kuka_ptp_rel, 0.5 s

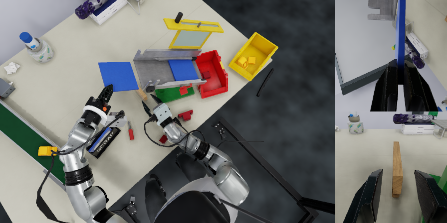R joints -14 -17 15 -13 21 15 -23, 377 -123 85, 100 3 -2, 3 -100 0, 37. L joints -84 32 -35 36 41 -40 -30, 423 -34 243, 54 -77 -33, 10 45 -89, 6. Camera 136 -33 823, 21 -16 -96, -60 -80 0

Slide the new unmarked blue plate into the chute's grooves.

R: GRIP(38.0)
L: PTP_REL {A1 0.50, A2 -0.39, A3 -0.06, A4 -1.16, A5 -0.21, A6 1.34, A7 -0.88}
L: GRIP(0.0)
